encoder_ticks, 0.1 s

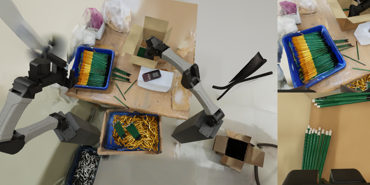R joints -13 161 151 -44 3 55, 493 -56 20, 50 33 -80, -18 -87 -47, 0. L joints 25 55 70 -56 4 3, 212 354 265, 63 -40 -66, -54 -84 0, 74. Camera -164 3 1000, 36 -1 -93, -2 -100 1
1900,3876,3769,1544,2077,2674,0,2331,2678,2842,1409,2092,2087,74

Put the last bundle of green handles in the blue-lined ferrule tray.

1893,3863,3778,1529,2069,2670,0,2331,2678,2842,1409,2092,2087,74
